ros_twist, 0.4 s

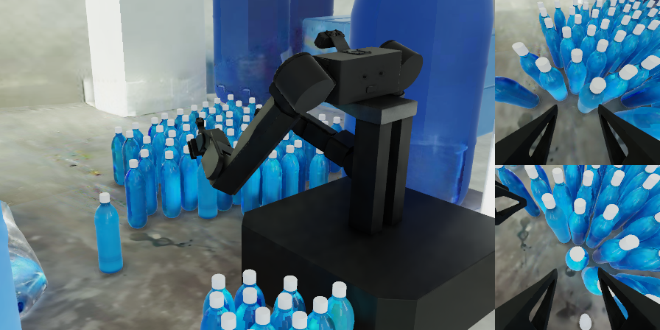R 508 -108 302, 63 24 -74, 36 -93 0, 63. L 617 94 286, 76 -25 -60, -29 -96 2, 63. Camera -976 1230 954, 71 -61 -34, -65 -76 0

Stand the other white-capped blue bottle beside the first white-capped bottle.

right_twist: {linear: {x: 0.000, y: 0.000, z: 0.000}, angular: {x: 0.00, y: 0.00, z: 0.00}}
right_gripper: {position: 0.064}
left_twist: {linear: {x: -0.002, y: -0.054, z: 0.021}, angular: {x: 0.01, y: -0.03, z: -0.06}}
left_gripper: {position: 0.064}
